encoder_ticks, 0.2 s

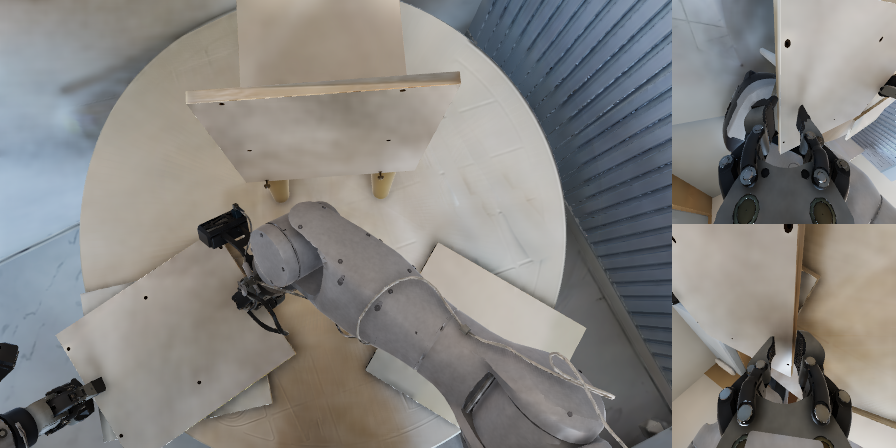R joints -42 -95 22 -52 -24 12 70, 299 135 37, -28 38 -88, 49 -74 -47, 26. L joints 125 -68 -116 -102 21 2 -65, 158 383 43, 27 -38 -88, 52 -72 47, 25. Camera 300 -7 896, 14 1 -99, 0 -100 -1
1567,971,2300,1458,1780,2185,2843,26,3473,1278,723,885,2284,2066,1303,25

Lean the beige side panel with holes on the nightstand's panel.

1569,978,2308,1392,1792,2214,2870,22,3489,1277,705,829,2262,2085,1277,22
